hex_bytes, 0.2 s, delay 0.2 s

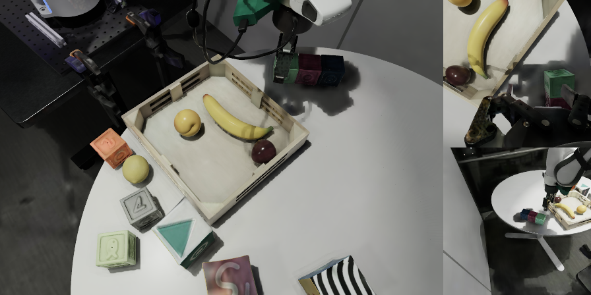R 131 477 444, -1 100 -3, 22 3 98, 87. Camera 571, 0 89 46, 100 0 0

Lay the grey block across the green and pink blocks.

8DF58E7EE8017FC94C011
